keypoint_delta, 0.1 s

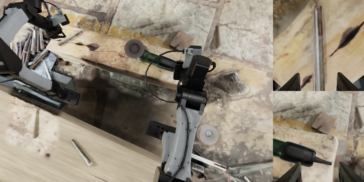R 135 663 195, 6 72 69, 100 0 -8, 45. L -497 790 423, 17 98 10, 50 0 -87, 44. Camera 872, -10 99 12, 99 10 0

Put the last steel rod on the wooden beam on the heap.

R500500500505500499496500500 L498526499498500503502501495
